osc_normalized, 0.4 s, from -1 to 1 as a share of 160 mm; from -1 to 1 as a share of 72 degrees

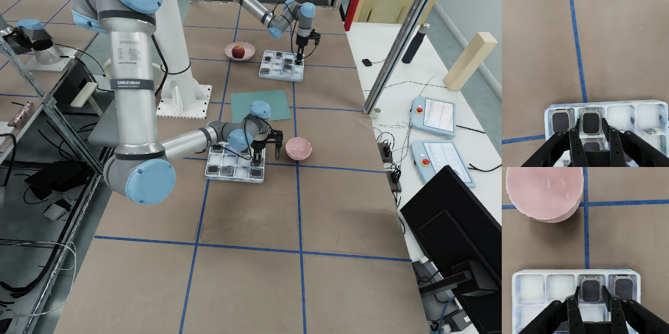R 410 -410 35, 0 1 -100, -2 -100 -1, 47. L 635 384 33, 0 0 -100, -14 -99 0, 47. Camera 408 -1126 995, -2 57 -82, 100 6 2

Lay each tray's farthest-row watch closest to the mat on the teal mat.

[0.000, 0.000, 0.000, 0.000, 0.000, 0.000, 0.02, 0.000, -0.003, -0.005, 0.000, 0.000, 0.000, 0.02]
